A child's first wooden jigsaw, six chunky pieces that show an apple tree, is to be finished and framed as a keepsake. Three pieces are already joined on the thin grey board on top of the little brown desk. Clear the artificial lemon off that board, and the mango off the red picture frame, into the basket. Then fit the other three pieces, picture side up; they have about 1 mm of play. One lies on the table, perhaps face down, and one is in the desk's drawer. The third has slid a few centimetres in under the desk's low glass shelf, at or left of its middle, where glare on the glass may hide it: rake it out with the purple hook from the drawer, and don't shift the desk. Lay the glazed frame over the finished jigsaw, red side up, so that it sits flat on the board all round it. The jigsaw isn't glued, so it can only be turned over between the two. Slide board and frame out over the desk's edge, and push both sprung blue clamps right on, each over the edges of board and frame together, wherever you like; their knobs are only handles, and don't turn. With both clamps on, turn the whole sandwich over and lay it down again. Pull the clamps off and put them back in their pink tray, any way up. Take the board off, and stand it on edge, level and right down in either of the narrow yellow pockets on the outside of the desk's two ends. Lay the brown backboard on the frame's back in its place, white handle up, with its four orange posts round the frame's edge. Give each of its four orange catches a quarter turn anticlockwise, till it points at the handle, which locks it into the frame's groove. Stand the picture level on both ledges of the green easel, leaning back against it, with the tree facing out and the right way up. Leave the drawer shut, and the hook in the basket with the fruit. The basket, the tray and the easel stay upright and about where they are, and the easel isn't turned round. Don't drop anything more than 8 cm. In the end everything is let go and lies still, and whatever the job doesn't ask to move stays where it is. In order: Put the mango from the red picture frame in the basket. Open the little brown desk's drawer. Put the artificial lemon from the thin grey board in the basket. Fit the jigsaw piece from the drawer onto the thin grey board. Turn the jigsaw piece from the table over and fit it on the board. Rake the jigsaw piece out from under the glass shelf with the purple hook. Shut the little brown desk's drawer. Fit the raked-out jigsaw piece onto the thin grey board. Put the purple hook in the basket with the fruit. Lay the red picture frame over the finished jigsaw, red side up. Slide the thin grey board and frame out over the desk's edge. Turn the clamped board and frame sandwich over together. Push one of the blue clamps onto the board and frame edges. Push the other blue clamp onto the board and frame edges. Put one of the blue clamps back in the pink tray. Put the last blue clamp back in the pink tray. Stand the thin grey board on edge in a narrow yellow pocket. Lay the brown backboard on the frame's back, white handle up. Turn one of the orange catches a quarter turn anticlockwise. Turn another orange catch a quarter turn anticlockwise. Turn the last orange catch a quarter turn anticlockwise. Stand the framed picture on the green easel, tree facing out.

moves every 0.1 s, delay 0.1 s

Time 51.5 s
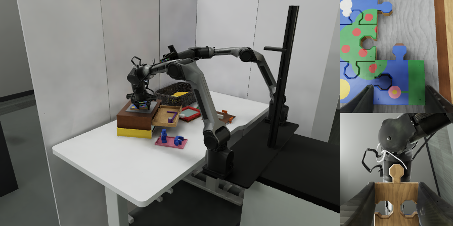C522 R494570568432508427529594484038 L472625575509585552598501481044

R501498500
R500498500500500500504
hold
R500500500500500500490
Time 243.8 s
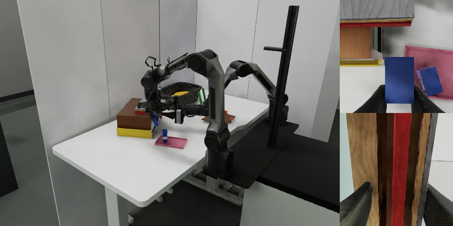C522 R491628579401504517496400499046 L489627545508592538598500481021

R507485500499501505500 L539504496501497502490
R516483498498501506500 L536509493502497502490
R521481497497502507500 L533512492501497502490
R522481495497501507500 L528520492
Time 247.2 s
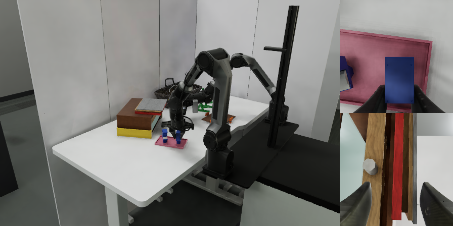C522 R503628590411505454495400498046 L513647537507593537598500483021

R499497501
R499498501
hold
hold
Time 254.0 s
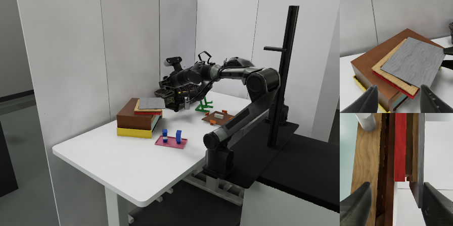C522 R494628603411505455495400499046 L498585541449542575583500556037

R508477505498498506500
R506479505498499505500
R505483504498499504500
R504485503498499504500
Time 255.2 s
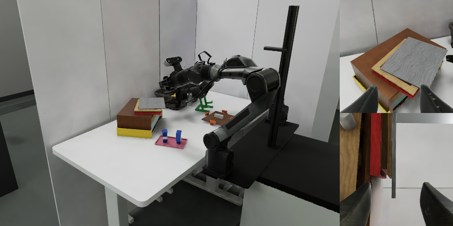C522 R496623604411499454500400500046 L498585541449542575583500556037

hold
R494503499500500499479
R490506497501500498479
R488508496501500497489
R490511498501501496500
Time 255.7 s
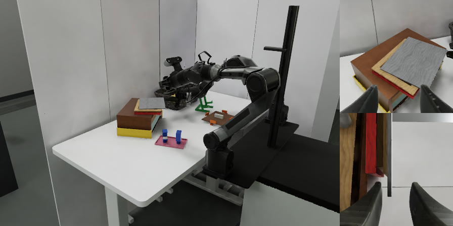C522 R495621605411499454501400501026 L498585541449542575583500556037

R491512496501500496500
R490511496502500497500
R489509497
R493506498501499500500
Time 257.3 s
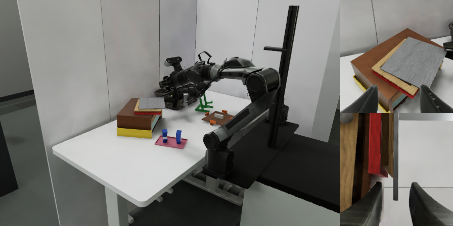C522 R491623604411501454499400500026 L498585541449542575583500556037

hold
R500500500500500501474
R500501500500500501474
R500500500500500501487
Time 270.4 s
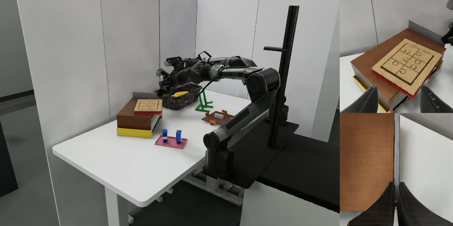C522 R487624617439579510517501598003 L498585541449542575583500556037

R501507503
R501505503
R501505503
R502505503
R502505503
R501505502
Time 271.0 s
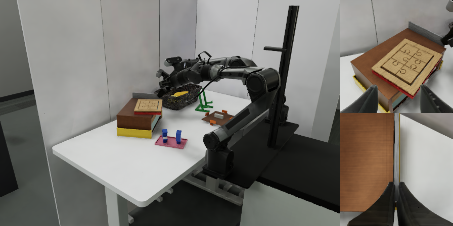C522 R488625617439579510517501598003 L498585541449542575583500556037

R501502502
R500501502
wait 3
R500501501500501500521 L504504515496506499536
R500501501500501500521 L507508529493511498536
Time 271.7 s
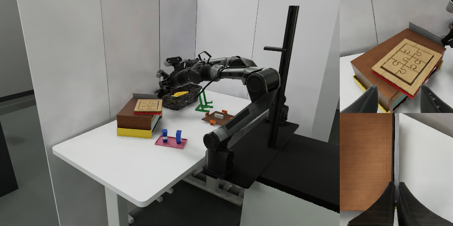C522 R488626617439579510518501598006 L498585541449542576583500556044

R500501501500501500515 L508509532493513498522
R505489499 L510514535491514499500
R511478499 L513516538491515499500
R513473499500500499500 L513513535492514498500
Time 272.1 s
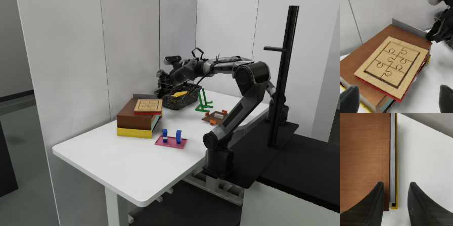C522 R488626618439579510519501598023 L499587549459547578589502546072

R521470505500501498500 L514514533492514499500
R527472512500502497500 L516516533492514499500
R532472518499504497500 L518517535492514499500
R524481513500503498500 L514513525494510499500
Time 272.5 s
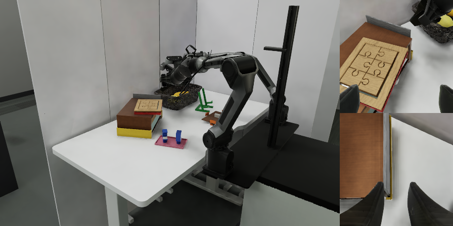C522 R493615621439579512521501598023 L504591562473555579595504530072

R526484512500502498500 L515514524495510499500
R531485512500503497500 L517516525494511500500
R536482516499504497500 L521519530493514500500
R528484513499503498500 L517515523494511499500
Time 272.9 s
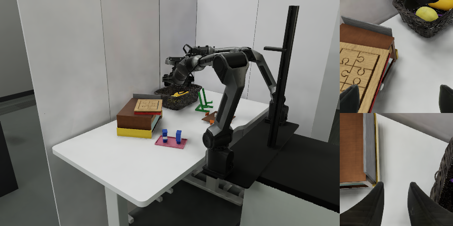C522 R501609626441579515525501597023 L509595570482559579598505519072

R530484512499503498500 L519516523494511499500
R534486511500503497500 L522518525494511499500
R540485512499503497500 L526521529494513499500
R532488508499502497500 L520518521495511500500
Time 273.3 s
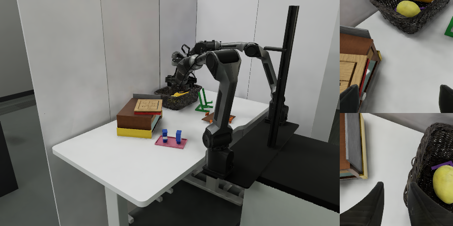C522 R511603632442580518530501595023 L514600578491564577600506506072

R533489508499503498500 L521518520495511500500
R537490506499503497500 L524519521495511500500
R542489507499504497500 L529523525494513500500
R533491505499503498500 L524519518495510499500
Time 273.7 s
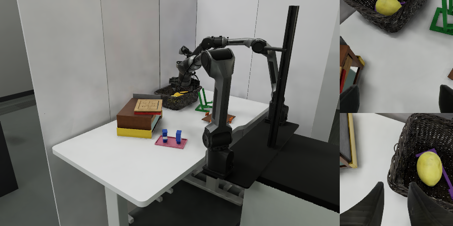C522 R519599635443580520534500594023 L520604584499567575600506496072

R535492504499503498500 L525519517495510499500
R539494504499503497500 L527520517495511499500
R545493504499504497500 L531523520494513500500
R535495502499503497500 L525520515495510500500
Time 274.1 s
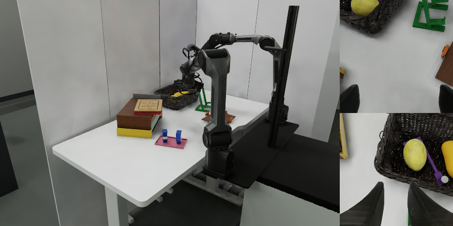C522 R532594639445580523539500592023 L528610592508571570598506483072

R536496500499503498500 L526521513495510500500
R540498500499503497500 L528522514495511500500
R546499500498504497500 L533525516495513500500
R536499499499503498500 L527520511496510500500
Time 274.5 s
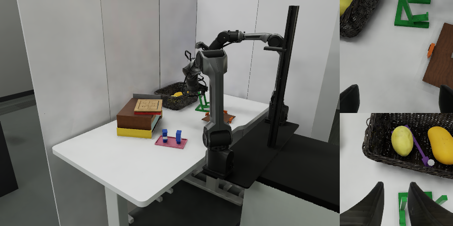C522 R544592640447581526543500590023 L536617597515574566596506472072

R536501497498503498500 L528521509496510500500
R540503495498503497500 L530522510495511500500
R546504495498504497500 L535526511495512500500
R536503494498503497500 L528521507495510499500
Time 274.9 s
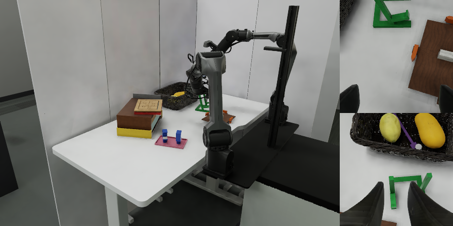C522 R556590641449581528548500588023 L544623601522576561592505461072

R521503494 L529523506495510500500
R509504495 L532524506496511500500
R505505495 L535526507496512500500
R505505495 L528521503496509500500
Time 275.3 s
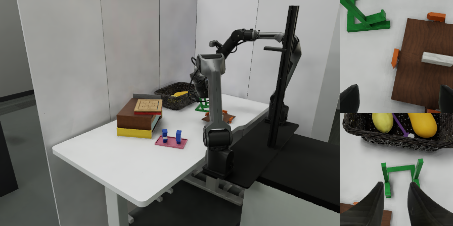C522 R562590641450582529550500586023 L553630603528579555587504451072

R504504495 L524518502496508500500
R504504495 L521515501497507500500
R503503496 L520515500497507500500
R502502497 L519515499497506500500
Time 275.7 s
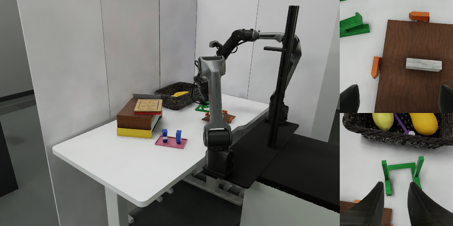C522 R563591640451583528550500587023 L560635605532580551583502444073

R501501498 L516513499497505499500
L514511499497504499500
L513509498498504499500
L513509498498504500500
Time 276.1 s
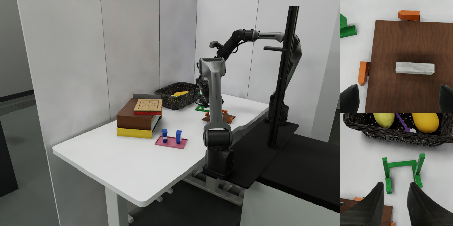C522 R563591640452583528550500587023 L563638605534581548581502441073

L513509498498504500500
L512508499498504500500
L509507498498503500500
L507505497498502500500
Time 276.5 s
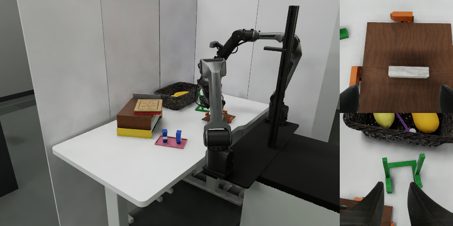C522 R563591640452583528550500587023 L566640606535581547579501439073

L505504497
L505504497
L504504497
L504505497
L503504497
L502503498
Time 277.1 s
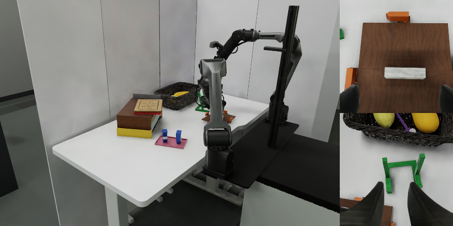C522 R563591640452583528550500587023 L567640605536582546578501438073

hold
hold
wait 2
L506507507
L510512512
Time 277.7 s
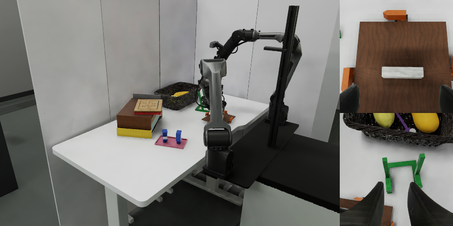C522 R563591640452583528550500587023 L567641605536582545578500437073

L512514514501499499500
L510514512
L506512512
L504509511
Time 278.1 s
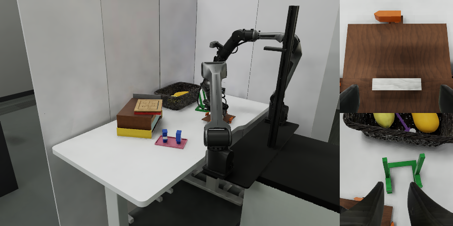C522 R563591640452583528550500587023 L571647607536583543577499437073

L502506510503499500500
L501504508
L500504508
L500505507
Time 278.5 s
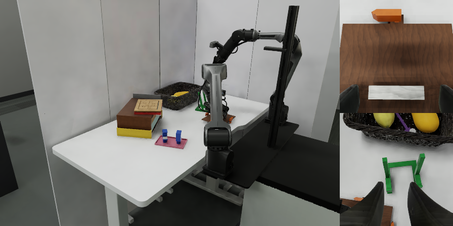C522 R563591640452583528550500587023 L572650609536583543577499437073

L500505507
L500504507
L500501506
L499498506
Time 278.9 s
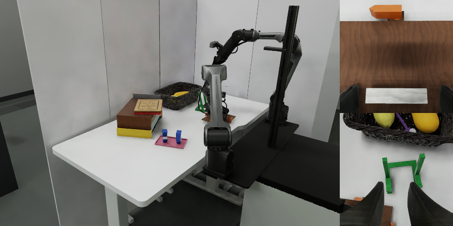C522 R563591640452583528550500587023 L573652609536582544577499437073

L499498505
L499498505
L499498505
L499498504
L499498504
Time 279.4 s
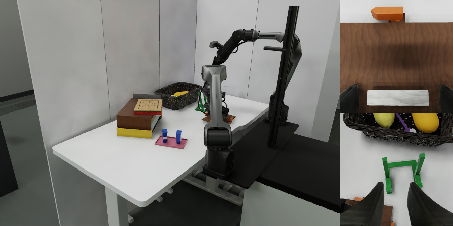C522 R563591640452583528550500587023 L573652610536582544578500437073

L499498502
hold
hold
hold
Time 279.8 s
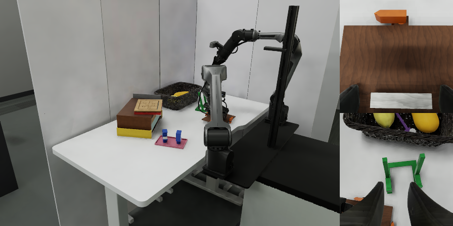C522 R563591640452583528550500587023 L572652611536581546578501437073

hold
L500500500500500500466
L500500500500500500466
L500500500500500500479
L500500500500500500490
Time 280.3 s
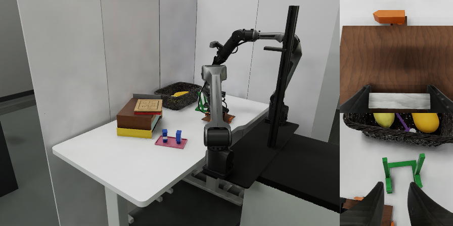C522 R563591640452583528550500587023 L572652611536581546578501438049

L500500500500500500490
L500500500500500500490
L500482499
L500464498
L484452498499497499490
L468446499500494499490
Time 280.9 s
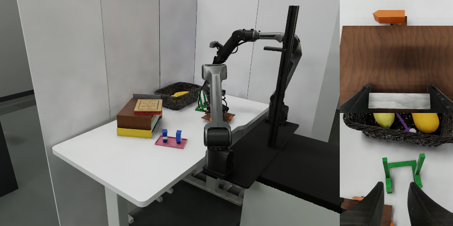C522 R563591640452583528550500587023 L572648610536581546578501438050

L457456498500491498490
L451467497500490499490
L453475495500490499490
L468484494499493499490
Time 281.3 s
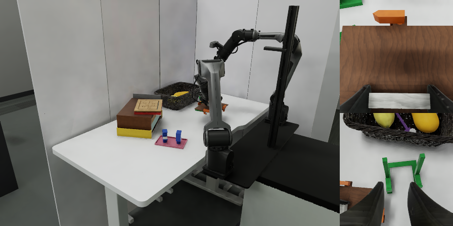C522 R563591640452583528550500587023 L560634611533581549583500445050

L470485492499494499490
L467484490499493499490
L461481488499492499490
L468484490499493499490
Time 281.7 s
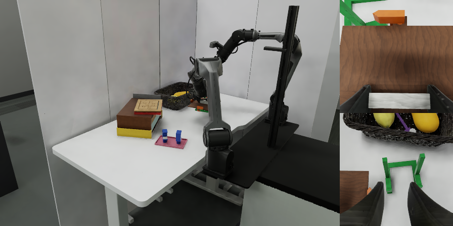C522 R563591640452583528550500587023 L550630609530580552587499451050

L469484489499493499490
L467484486499493499490
L463481484499492498490
L470485487500493499490
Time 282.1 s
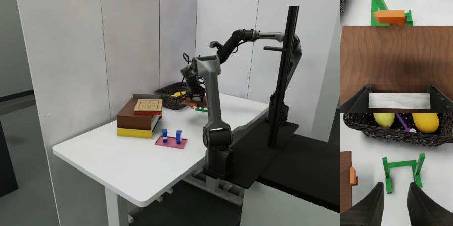C522 R563591640452583528550500587023 L541625608527580554590499457050

L470484485500493499490
L469483483500493499490
L465481481500492498490
L472484485500493498490
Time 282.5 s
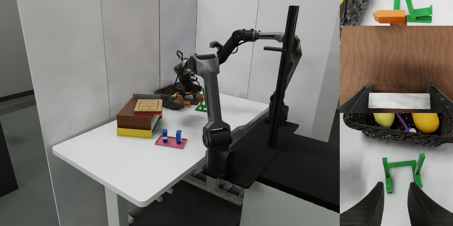C522 R563591640452583528550500587023 L529620603522579557594499465050

L472485484500493498490
L471486481500493498490
L466484478500492498490
L473487483500494499490
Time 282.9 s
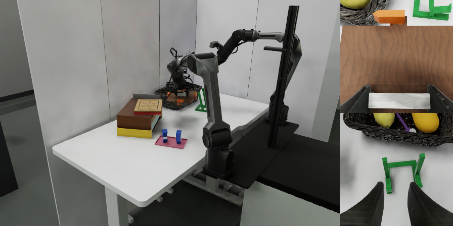C522 R563591640452583528550500587023 L518616599518578559596498473050

L471490485499494499490
L468492485499494499490
L462490484499494499490
L469490488500495499490
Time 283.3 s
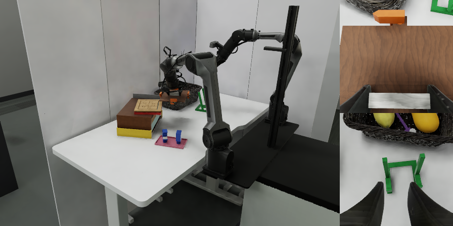C522 R563591640452583528550500587023 L508613594514579560598497481050

L469492489500495499490
L467496489500495499490
L461498488500495498490
L469499490499496498490
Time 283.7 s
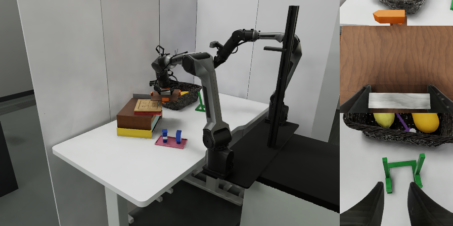C522 R563591640452583528550500587023 L497611591510579561599497487050

L470499488499496498490
L471499487499496498490
L472499487500497498490
L473499487500497499490
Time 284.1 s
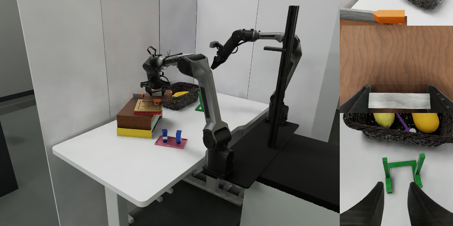C522 R563591640452583528550500587023 L486612588508579561600496492050

L480498490500498499490
L486501493
L490505495500499498490
L492507496
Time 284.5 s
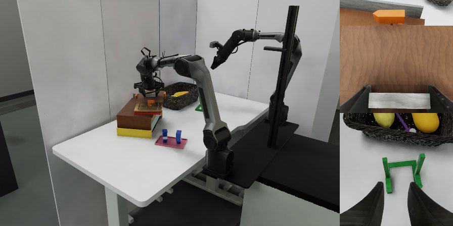C522 R563591640452583528550500587023 L479612585506579561600496495050

L493507496500499499490
L494506496
L493506496500498499490
L492507496
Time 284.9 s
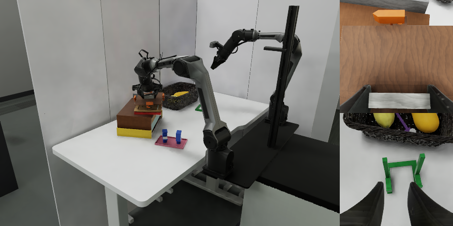C522 R563591640452583528550500587023 L478614584506579561600496495050

L493507496
L495504497
L497502498
L498501499
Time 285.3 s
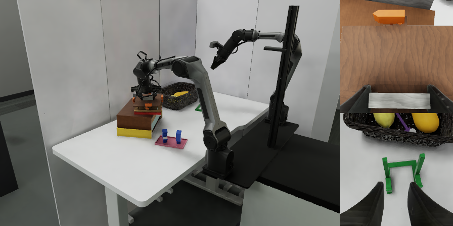C522 R563591640452583528550500587023 L476615583506579561600495496050

L498501499
L498501499
L498501499
L499501499
hold
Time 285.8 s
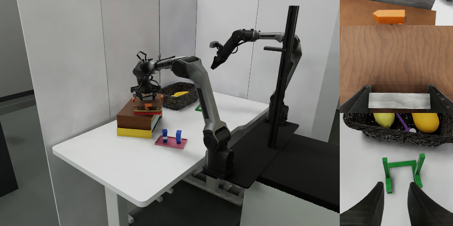C522 R563591640452583528550500587023 L476616583506579561600495497050

hold
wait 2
R485504498499501505522 L499502499
R471508496497503510522 L498505498
R459510496495505514512 L497507498
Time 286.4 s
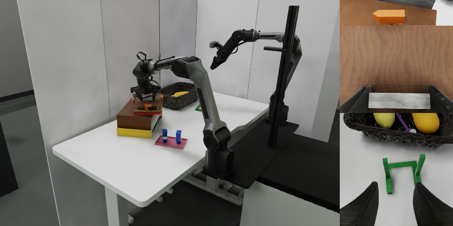C522 R562591640450582528550501587038 L476616583506579561600495497050

R466509498495504511500 L498505498
R465511496494505512500 L499505499
R462513493493505513500 L500505500
R459513492493506514500 L500506500
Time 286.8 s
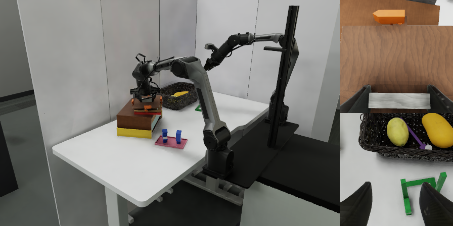C522 R551594638441576526553512584045 L475618582506579561600495497050

R458514490491506515500 L500504500
R457514488490506515500 L500502500
R463513489491505514500
R463514487490505514500 L500501503
